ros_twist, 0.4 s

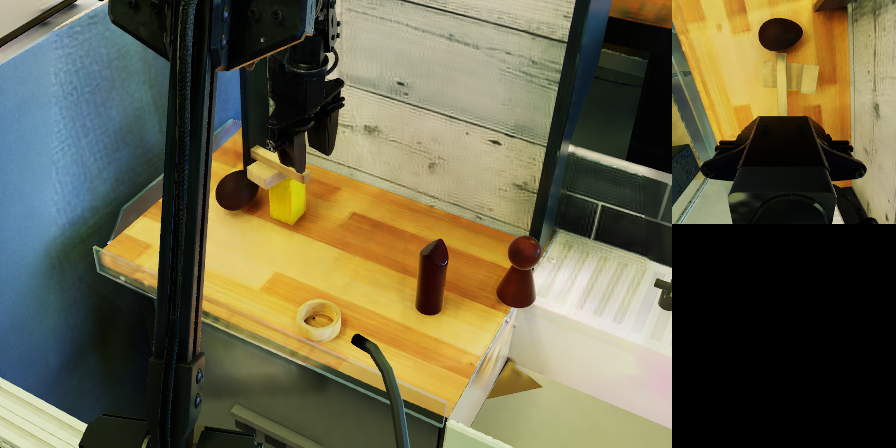R 373 153 114, 0 4 -100, 99 -15 0, 28. Camera -192 -222 604, 65 39 -65, 52 -86 0

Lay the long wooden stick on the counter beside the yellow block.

twist: {linear: {x: -0.003, y: 0.015, z: -0.017}, angular: {x: -0.07, y: 0.02, z: 0.02}}
gripper: {position: 0.027}
